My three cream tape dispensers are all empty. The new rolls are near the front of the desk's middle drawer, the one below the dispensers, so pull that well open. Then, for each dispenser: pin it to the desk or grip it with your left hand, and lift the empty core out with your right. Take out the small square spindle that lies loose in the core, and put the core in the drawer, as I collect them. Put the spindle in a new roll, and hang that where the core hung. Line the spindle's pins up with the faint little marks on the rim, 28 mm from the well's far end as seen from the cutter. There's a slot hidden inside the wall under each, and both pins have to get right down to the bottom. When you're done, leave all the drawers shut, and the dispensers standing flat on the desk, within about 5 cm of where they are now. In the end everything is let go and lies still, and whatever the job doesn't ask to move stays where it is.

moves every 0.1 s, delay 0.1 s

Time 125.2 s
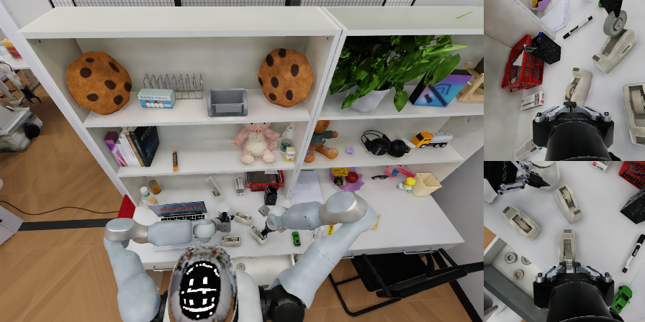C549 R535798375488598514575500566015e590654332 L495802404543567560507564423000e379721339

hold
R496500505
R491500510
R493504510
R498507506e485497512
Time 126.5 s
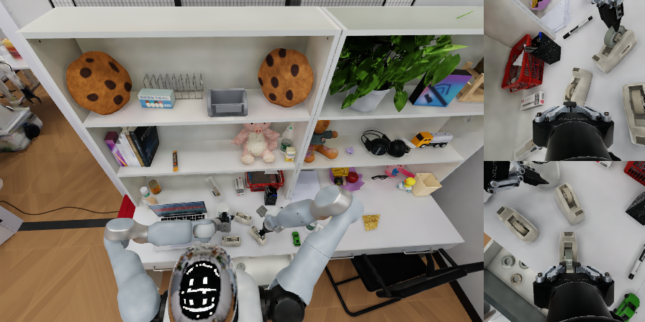C549 R532805377488598514575500566015e583656340 L495802404543567560507564423000e379721339

R502507500
R502508500
R501509501
R501506502
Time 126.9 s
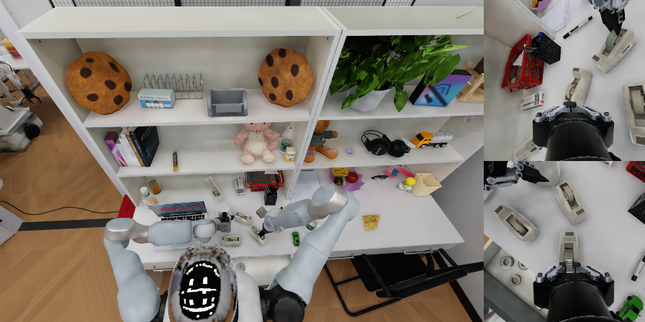C549 R532808377487598514575500566015e582657341 L495802404543567560507564423000e379721339

R501502502
R500500503
R500500502
R500500502
R500500502
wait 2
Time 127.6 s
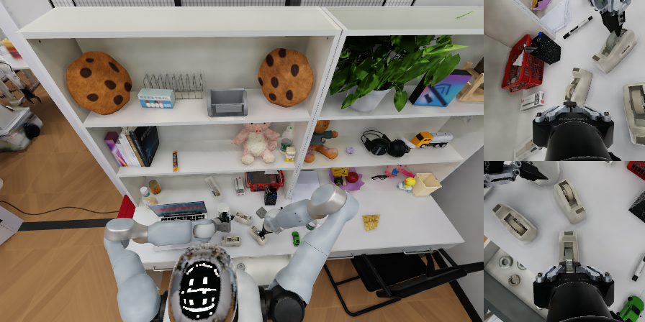C549 R532809377488598514575500566015e582658342 L495802404543567560507564423000e379721339

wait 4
R500500500500500500514
R500500500500500500512
R500500500500500500510
hold
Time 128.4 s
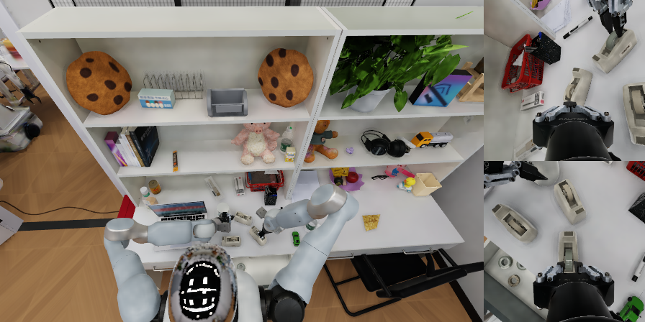C549 R532809377488598514575500566025e582657342 L495802404543567560507564423000e379721339

hold
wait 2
R502483498
R504467495
R497467507502495502500
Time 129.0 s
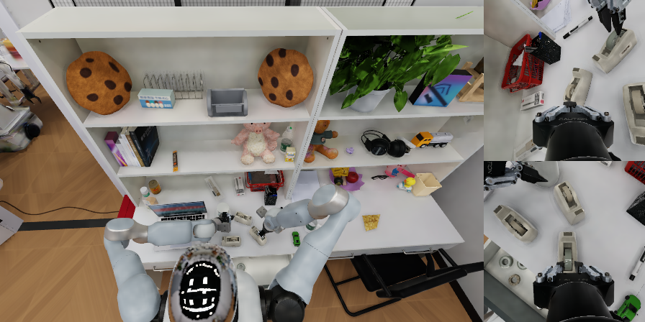C549 R533805377488598514575500566025e582656340 L495802404543567560507564423000e379721339

R489477519502489503500
R486490530503487503500
R483496536504486503500
R485501528502489503500e486505515
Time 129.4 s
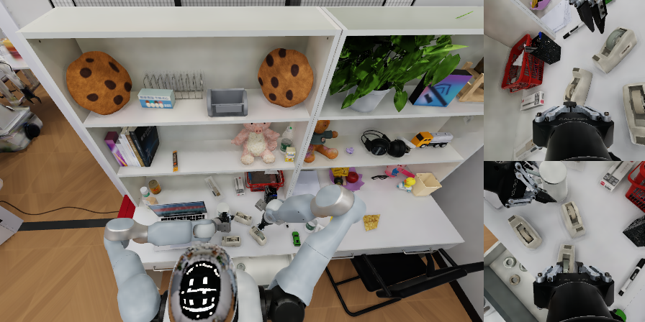C549 R528797385481597515564500577025e582651338 L495802404543567560507564423000e379721339

R486502528502489503500
R486502529502488503500
R487502528502490502500
R492501517502494501500
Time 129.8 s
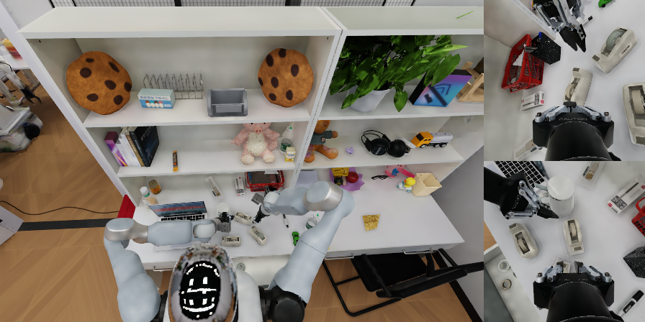C549 R521798396474596514550501586025e577654343 L495802404543567560507564423000e379721339

R493501513501495501500
R493501511501494502500
R493500514501494501500
R495501510500496501500
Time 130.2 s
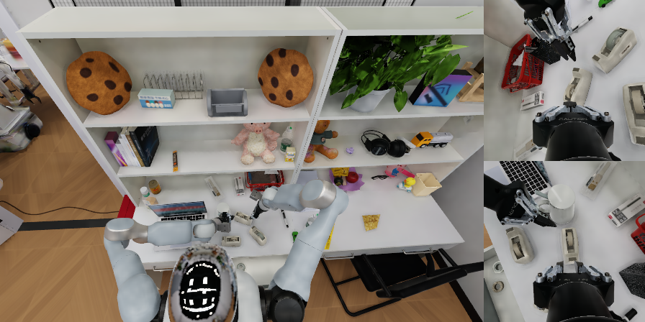C549 R518798401471595513543500591026e574656346 L495802404543567560507564423000e379721339

R495500510501497501500e499506504
R497501507501497501500
R496501506500497501500
R496501506500497501500
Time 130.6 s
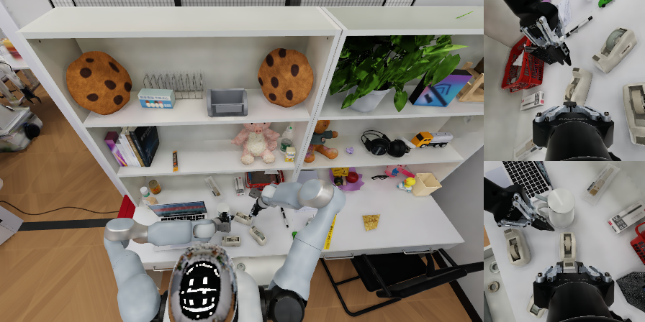C549 R516798405469594513538500593026e573658348 L495802404543567560507564423000e379721339

R496500507
R498500504500498500500
R499500502
hold
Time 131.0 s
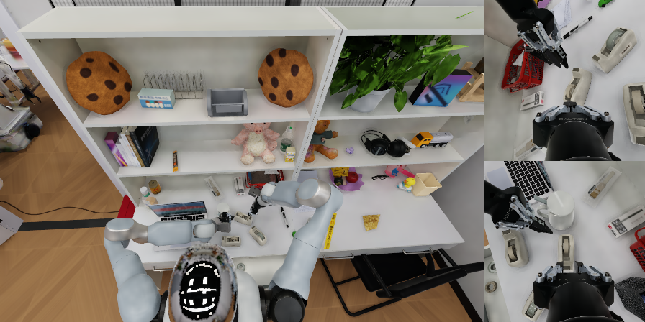C549 R515798407468594512535500594026e572659349 L495802404543567560507564423000e379721339

hold
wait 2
R490508502500500500505 L505509508
R482514504500500500505 L510516514500499501500
R484511503 L506515511
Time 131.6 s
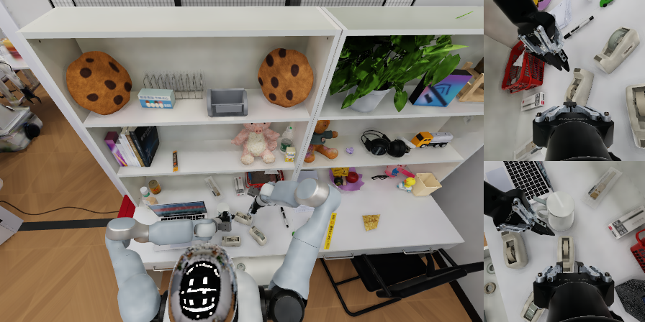C549 R513800407468594512535500594028e570660350 L496803406543567560508564423000e380722340

R489509504 L502512505e509495508
R490510505 L499510503e507490508
R489510503 L501507502
R491508502 L500506502
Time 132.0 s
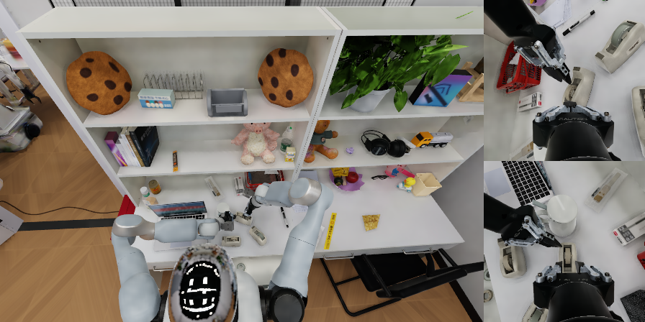C549 R507804409468594512534500594030e566664354 L498808408542568560508564423000e385721344

R495505502 L500504501
R497505501 L500505500e504490506
R498506502 L500506499e506488507
R498508501 L499505500
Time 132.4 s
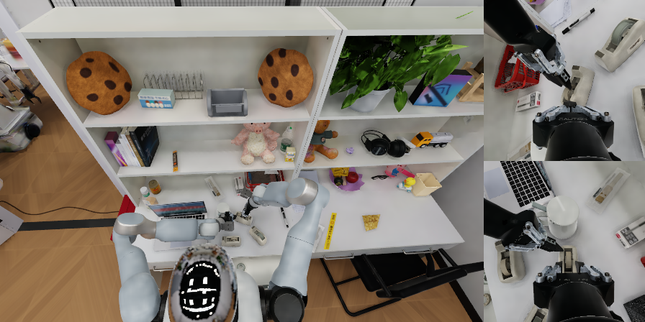C549 R505807409468594512534500594030e564666355 L498810409542568560508563423000e386720345

R498507501 L498505500
R499505501 L500504500
R499503501 L500503499e506489506
R500503501 L500502499e506486507
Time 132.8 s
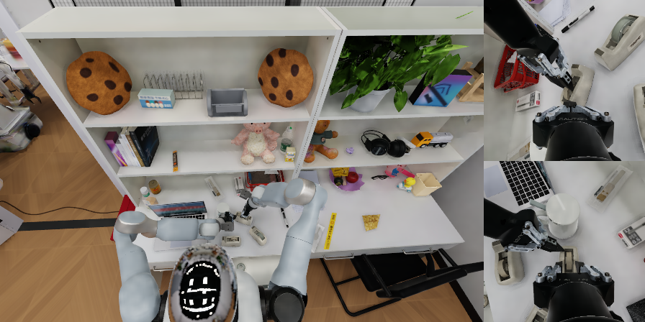C549 R504809409468594512534500594030e563668356 L498811409542567561508564423000e387718346

R499502500500501500470
R500501501500501500470
R500500500500500500480
R501500500500500500490
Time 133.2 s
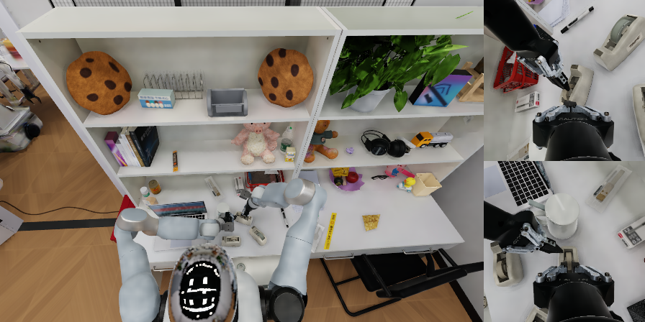C549 R504810410468594512535500594011e563668357 L498811409542568560508564423000e389715348

R500500500500500500490
R500500499500500500490
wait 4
L500502499
L500502499
R500497500
R500494500 Le506489506
R501491501 Le508486507
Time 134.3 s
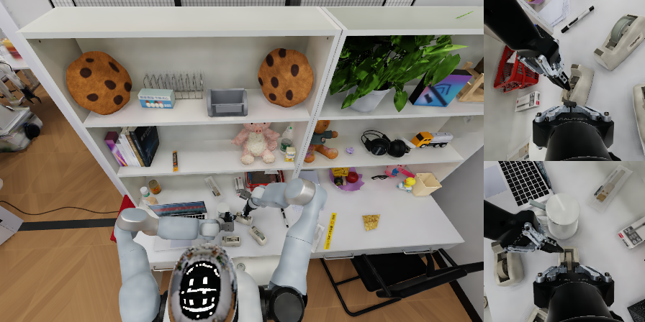C549 R504809409468594512535500594011e563668356 L498811409542567561508564424000e389715348

R501490501 L499502499
R501485501 L499502499
R501481501
R501471501501508500490 L494485489499501498500e495476501
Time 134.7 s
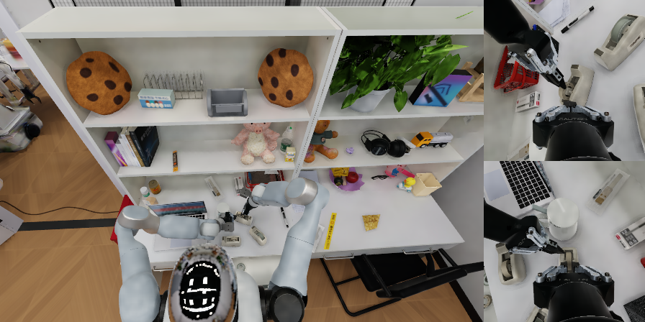C549 R504805409468594512535500594011e565664354 L498811409542567561508564424000e389711349

R500463500501517500490 L489467480498502497500e483463496
R499466492500519501490 L494466480495505492514
R499474486500518501490 L502476481490507487511
R502484479500518500490 L500484483489507486509
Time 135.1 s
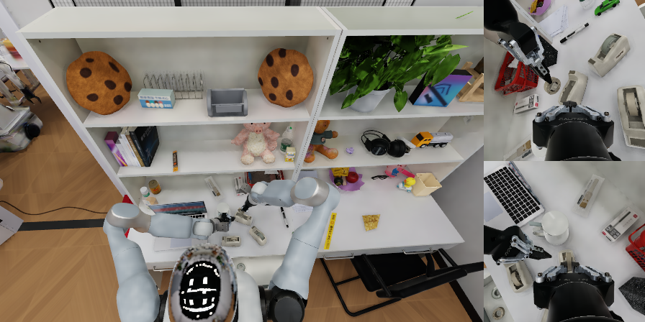C549 R505792408472594520556499583011e569656349 L496803400551568553509557418005e383703346

R501488475500518500490 L500483486490507486500
R502492472500518500490 L500485485490507486500
R502492472500518500490 L500485487490507486500
R501492472500518501490 L500485486489507486500
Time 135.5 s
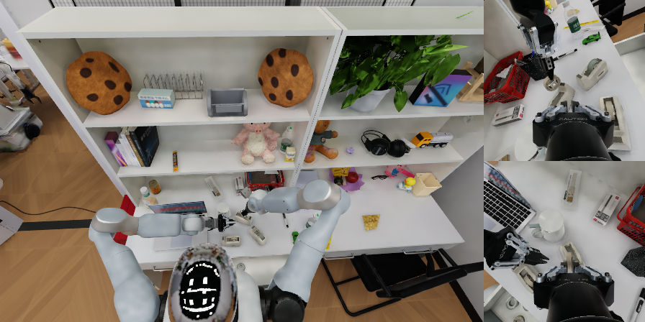C549 R507788399479594527577499564011e574652343 L496798392569563535509540409011e374701339

R501491473500518501490 L500486486489506486500
R502492473500519500490 L500485487490506486500
R501491474500519500490 L501486486489506486500
R501492473500518500490 L501486487489506486500e494515492
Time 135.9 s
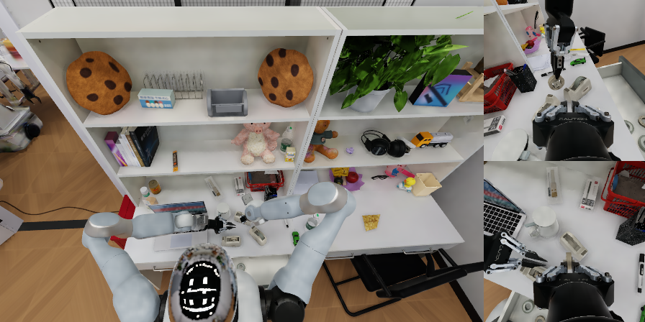C549 R509785389487594532592499539011e577650340 L497794383584552516505523403011e370704335

R501492474501518500490e512507497 L500486487489506486500e496518494
R501492473500518500490e516514499 L501485488489506485500
R499494473499517502490 L502486490491506486500
R498496484500510501490 L502492497495503492500
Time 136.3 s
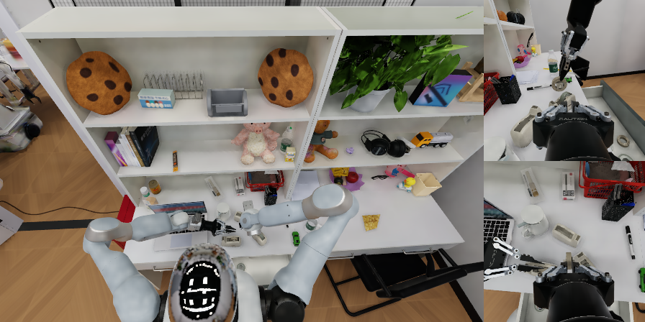C549 R511782379497594535599499512011e580652339 L497789375594534499497505400011e368710333

R499498489500506500490e514518502 L507493501498501496500
R500498492500506500490e518524502 L513489501499500497500
R498498491500506502490 L514489499500501497500
R498498493500504501490 L512490500
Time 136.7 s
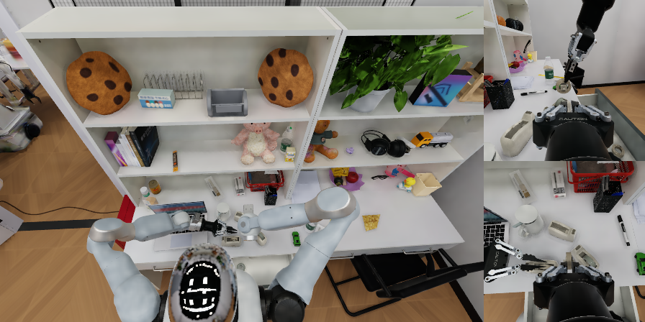C549 R512781375500593536600499501011e584658340 L500787373596529495495501400011e370712334

R500499494500503500490e511519501 L510491501500500498500
R500499495500503500490e515525502 L509491501
R498500494499504501490 L509492501500500498500
R498499496500504501490 L509492500e502504501
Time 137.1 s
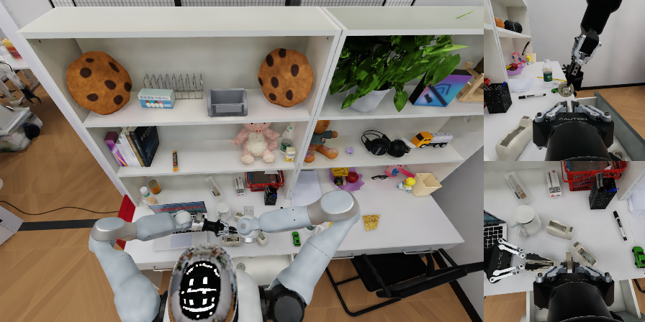C549 R512780372502593535600499496011e588664341 L503786372596527494494500400011e371713335

R499499497500503501490e509519501 L508492501
R500500497e509519501 L505493502
R498501498 L503495503
L502496504
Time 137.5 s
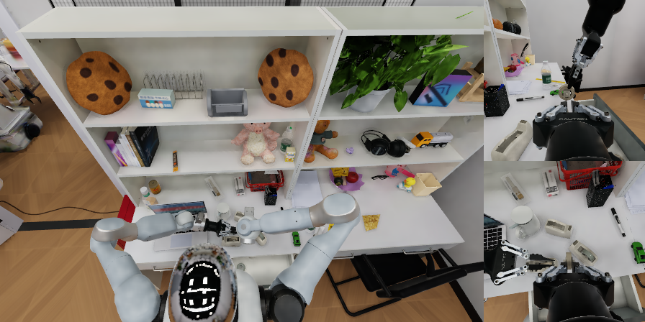C549 R512780371503594535600500493011e590668341 L504785371596527493493500400011e371714335

L502496504
L502496503
L502496503
L502496503
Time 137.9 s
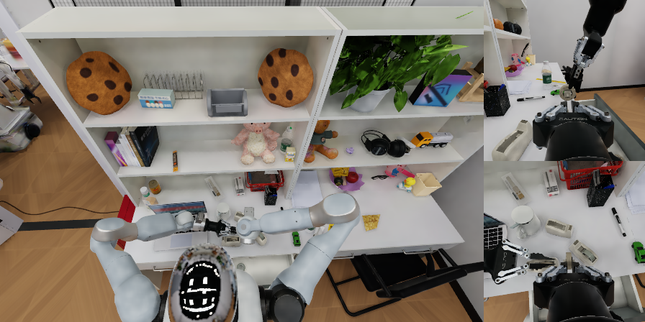C549 R512780371502594535600500493011e590669341 L505785372596527494494500400011e371714335

L501497502
L501498501
hold
hold
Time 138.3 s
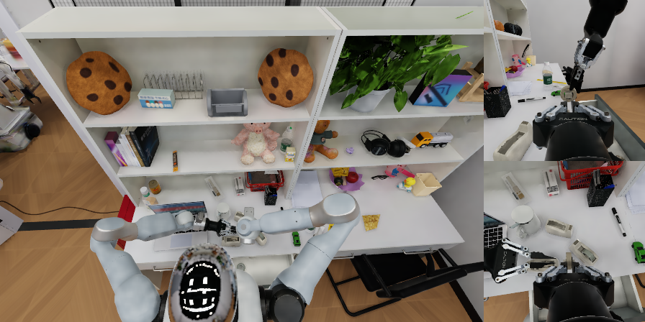C549 R512780371502594535600500493011e590669341 L505784372596526494494501400011e372714335

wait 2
L508500499
L515501498
L515502496
L511502497
L505502498499500500489
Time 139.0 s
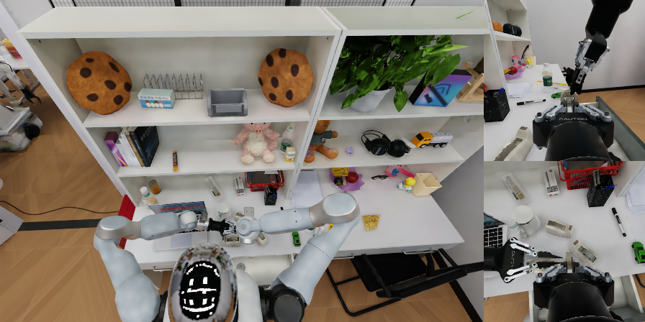C549 R512780371503594535600500493011e590669341 L510783372596526495494501400011e374714337

L502502498499500500489
L500502499499500500495
L499502499
hold
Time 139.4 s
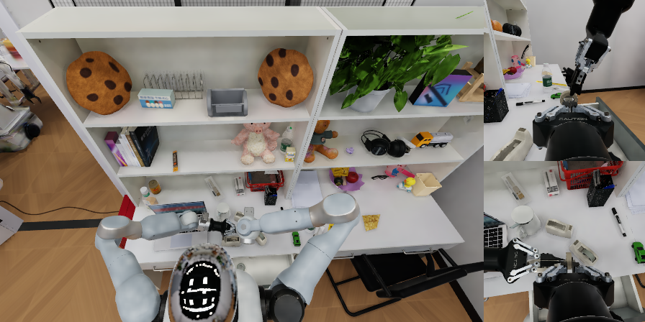C549 R512780371503594535600500493011e590669341 L511784372597525494494500400004e374715338

hold
L496501500
L492501501
L489501502
L490501502
L491501501
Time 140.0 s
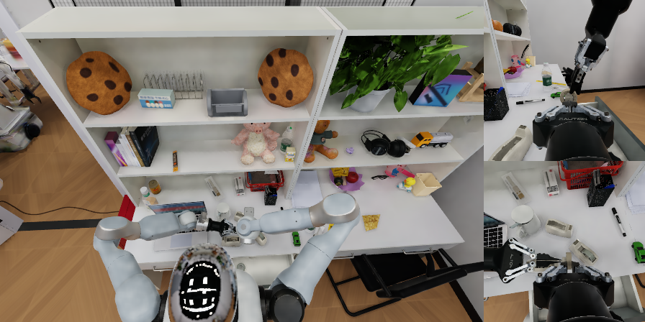C549 R512780371503594535600500493011e590669341 L508784372597525494494500400004e373715337

L493500500
L493500501
L493498501
L495498501
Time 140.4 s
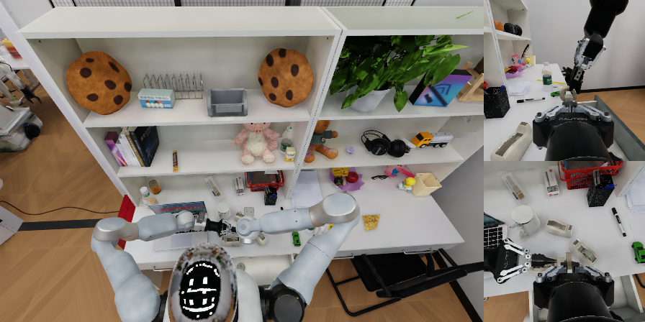C549 R512780371503594535600500493011e590669341 L505784372596526494494500400004e372714335

L497499501e497503496
Le498503497
hold
hold
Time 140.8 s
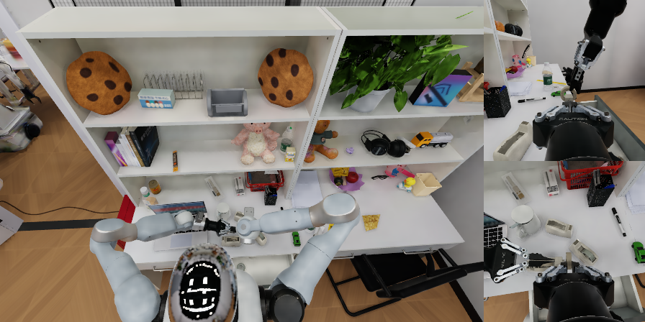C549 R512780371503594535600500493011e591669340 L504783372597525494494500400004e371715334

hold
R512505492500499502490
R523511485499498505490
R520511482498499504490e536522469
R511515478498499507490e533527468
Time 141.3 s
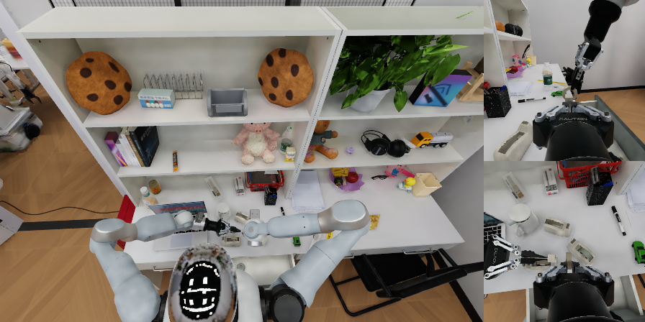C549 R517782369498593536600504494011e599672333 L504784372597526494494500400004e371715334

R503521472497497511490
R507526465496497511490
R507526465496496511490
R506526464496496512490
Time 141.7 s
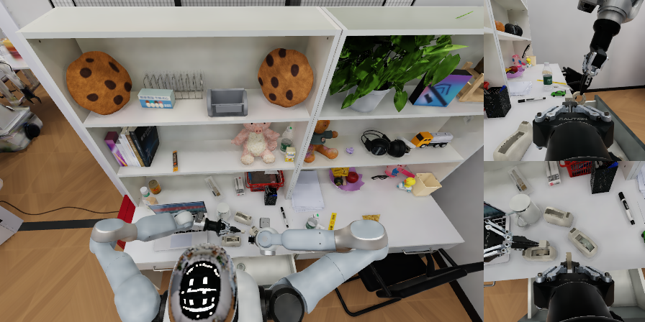C549 R520789361484593534598518499011e612682318 L504784372597526494494500400004e371715334

R506526465496498511490
R506526465495498511490
R505526466496497512490
R507526470496498511490
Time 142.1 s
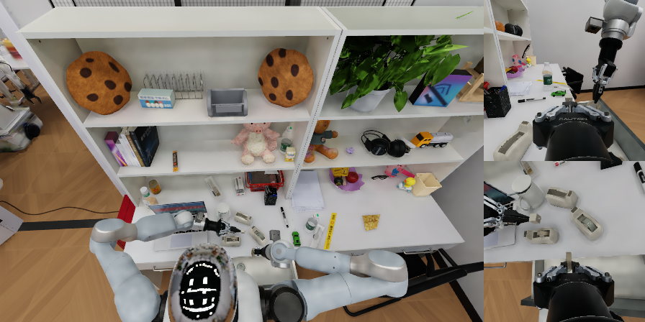C549 R522798349466590529594534504011e621692295 L504784372597526494494500400004e371715334

R506530472496498510490
R505532476497498510490
R506532478496499508490
R504534485497500504490
